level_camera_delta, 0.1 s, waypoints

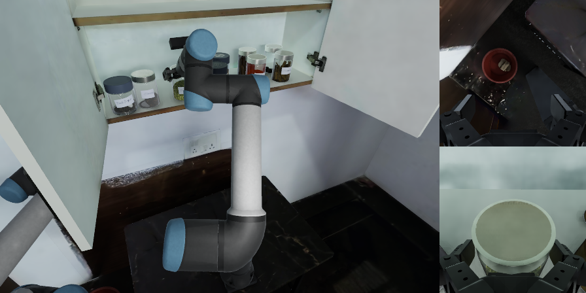R -137 312 822, -33 57 75, 91 0 41, 85. L -607 779 602, 0 100 -1, 92 0 -38, 85. Camera 1099, 0 61 79, 100 0 0

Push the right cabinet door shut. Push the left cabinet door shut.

R500501500500500500501 L500500500
